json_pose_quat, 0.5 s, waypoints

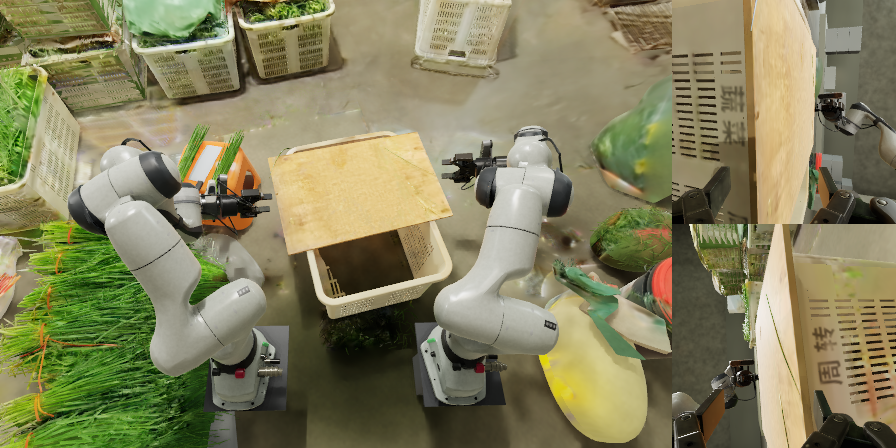R 633 -371 30, 14 96 -23, -6 -22 -97, 76. L 503 257 28, 20 -95 -24, 6 -23 97, 76. Camera -197 45 1205, 46 -1 -89, -2 -100 0
{"right": {"position": [0.633, -0.371, 0.030], "rotation": [0.620, -0.781, 0.065, -0.036], "gripper": 0.076}, "left": {"position": [0.503, 0.257, 0.028], "rotation": [0.613, 0.783, 0.088, 0.061], "gripper": 0.076}}

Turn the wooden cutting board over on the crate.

{"right": {"position": [0.641, -0.324, -0.007], "rotation": [0.707, -0.704, 0.044, -0.044], "gripper": 0.072}, "left": {"position": [0.522, 0.211, -0.004], "rotation": [0.703, 0.702, 0.079, 0.078], "gripper": 0.072}}
